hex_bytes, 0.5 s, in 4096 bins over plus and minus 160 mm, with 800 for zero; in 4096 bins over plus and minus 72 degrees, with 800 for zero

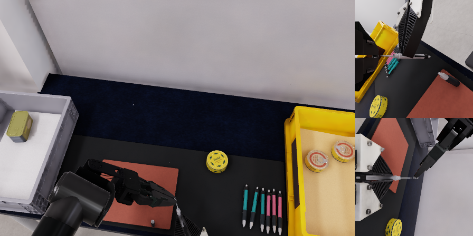R 10 913 255, -34 24 91, 94 0 35, 10. L -18 852 293, 83 55 -6, -23 44 87, 4. Camera 1001, 0 83 55, 100 0 0

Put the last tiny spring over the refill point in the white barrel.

800800800800800800FFF84880C83C800800800FD0
